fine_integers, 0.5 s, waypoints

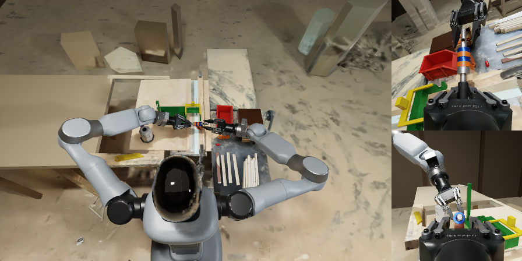R 485 -114 192, 29 95 -14, 95 -30 -1, 38. L 513 -36 139, 18 -78 -60, -93 7 -37, 21. Camera -161 -40 1215, 51 -2 -86, -2 -100 2
48474,-11362,19184,-15482,-11347,-13379,3845,51314,-3639,13872,15409,-19882,11487,2071

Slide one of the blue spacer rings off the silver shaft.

48537,-10659,18736,-15507,-11331,-13408,1210,51233,-3653,13857,15421,-19879,11496,0
